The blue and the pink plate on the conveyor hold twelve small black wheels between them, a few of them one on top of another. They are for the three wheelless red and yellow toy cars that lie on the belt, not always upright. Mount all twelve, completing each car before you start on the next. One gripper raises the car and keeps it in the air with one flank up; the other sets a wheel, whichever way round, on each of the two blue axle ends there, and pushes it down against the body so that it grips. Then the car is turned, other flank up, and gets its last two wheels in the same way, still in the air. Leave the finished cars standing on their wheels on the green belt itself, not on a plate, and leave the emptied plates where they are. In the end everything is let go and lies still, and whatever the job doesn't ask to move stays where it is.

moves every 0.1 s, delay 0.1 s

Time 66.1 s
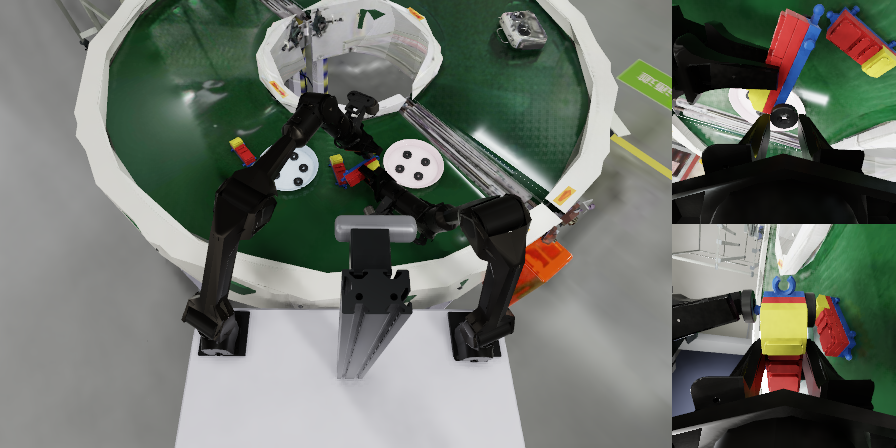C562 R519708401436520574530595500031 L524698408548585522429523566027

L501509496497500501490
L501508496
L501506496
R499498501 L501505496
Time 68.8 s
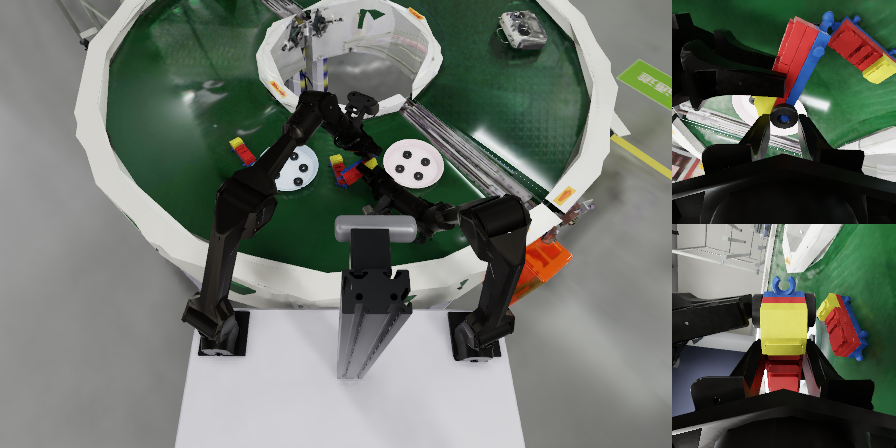C562 R518705401435518574530595503031 L524698407547586518429525566027

R504510499497501498490 L492488507
R504509499497501498490 L492487507
R504509499497501499490 L495490505502499500490
R504508499497501499490 L497492504
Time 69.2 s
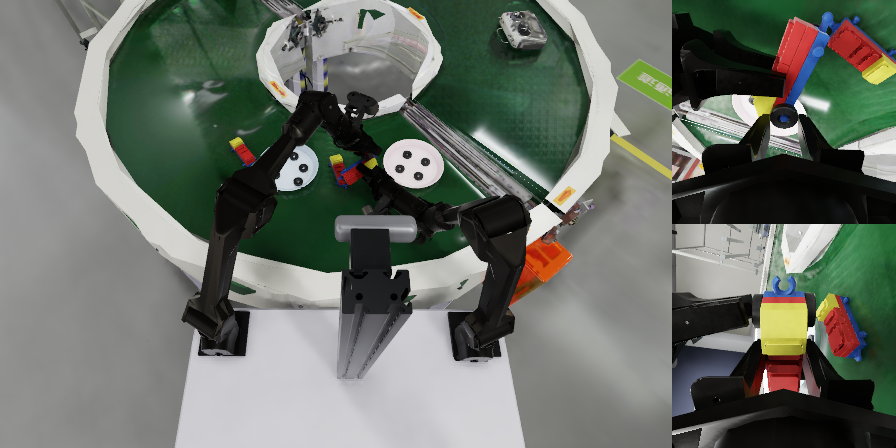C562 R518705401435518574530595503031 L523698407547586518429525565027

R504508500497501499490 L499493503
R503507500 L500495503501499500490
R503506500 L500495503
R503504500 L499494504
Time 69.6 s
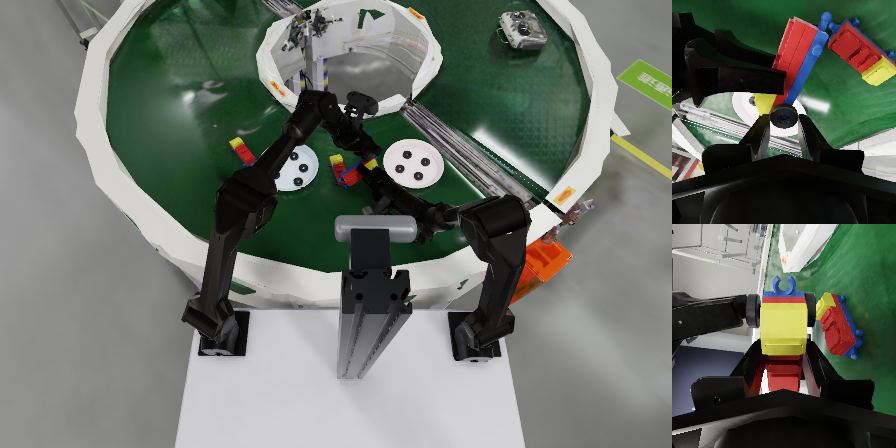C562 R518707400435520574531595502031 L523698406547587517428526565027

R502503501 L499493504
R502502501 L499493505
L499494504
R496499498 L500495504
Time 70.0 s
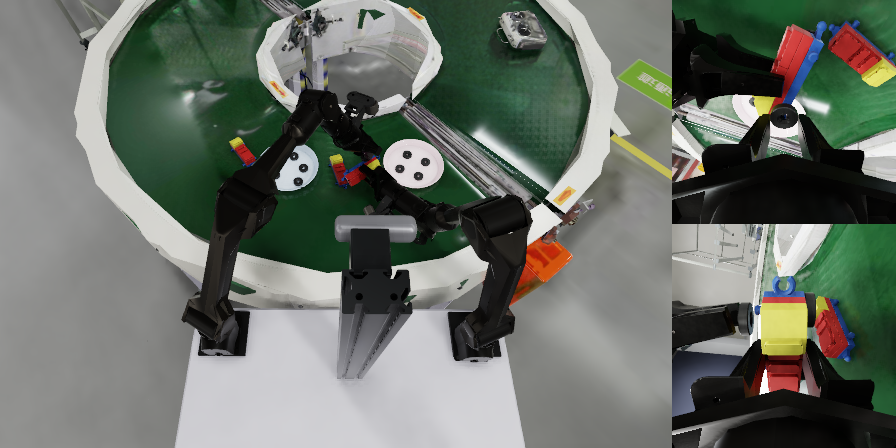C562 R520707401437521575531595499031 L523697406546587518428525565027

R494500497 L501496503
R495500497 L501497502
R495500497 L500498502
R496500498
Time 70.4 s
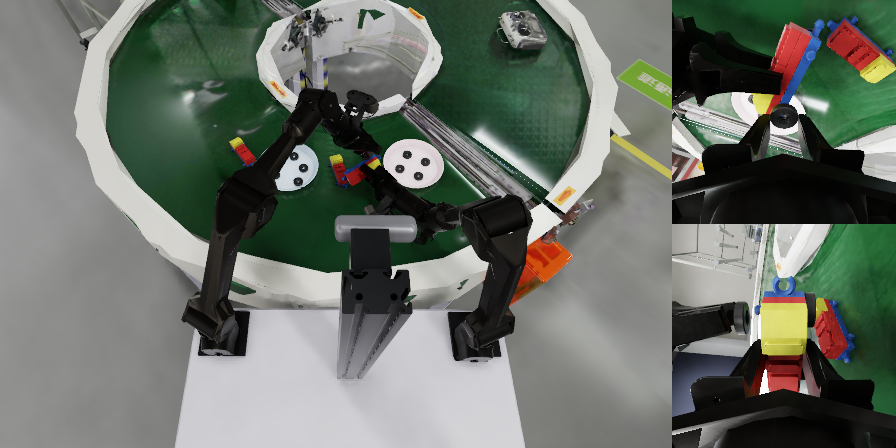C562 R520707401437521575531595499031 L523697407546587519428525565027

R496499498
R497500498
R498500499
hold
hold
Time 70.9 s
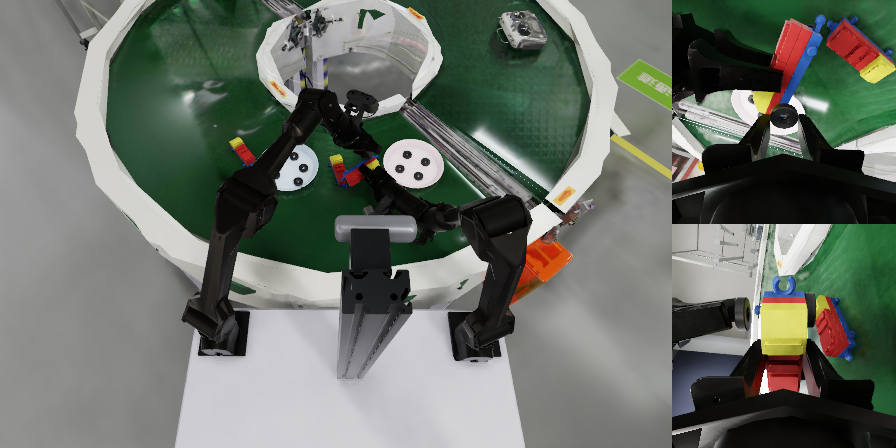C562 R519707401436521574531595500031 L523697407546587519428525565027

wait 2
L503500500
L505501499
L505502500
L504503501
L504504501
L504505500
L504505500
L504507499
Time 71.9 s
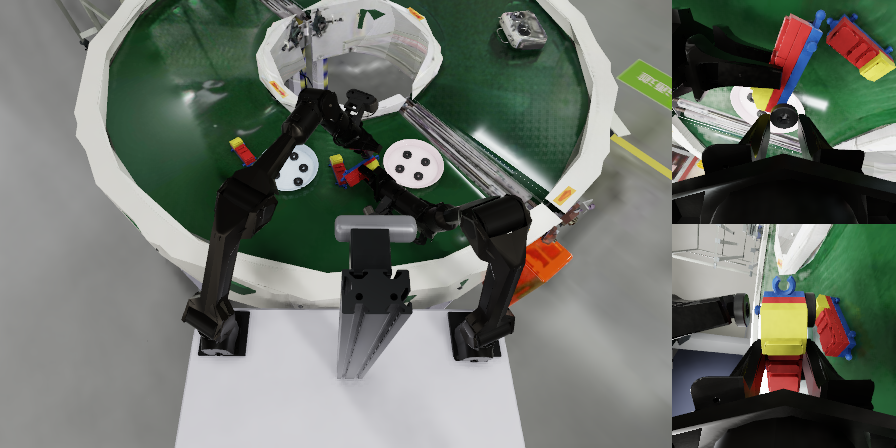C562 R519707401436521574531595500031 L523697408547586520428524565027

L504508498
L504509497
L504511496
L504512496
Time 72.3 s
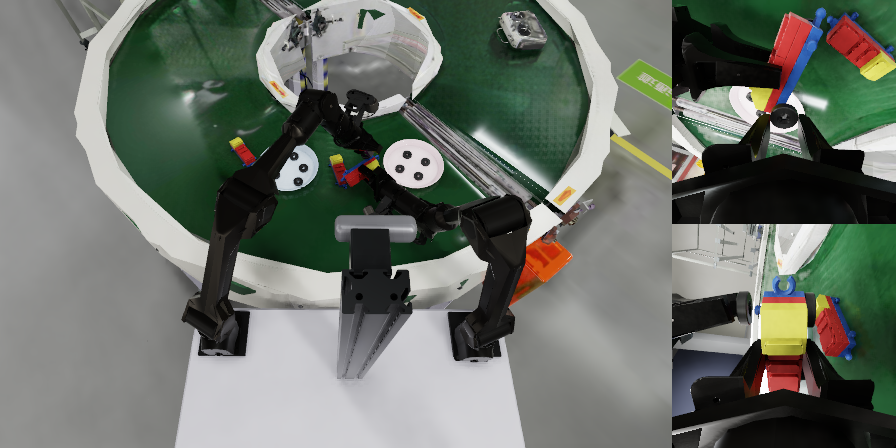C562 R519707401436521574531595500031 L523698408547586520427525564027

L505511497
R500497500 L506511497
R500496500 L506513496
R499496500 L507515495
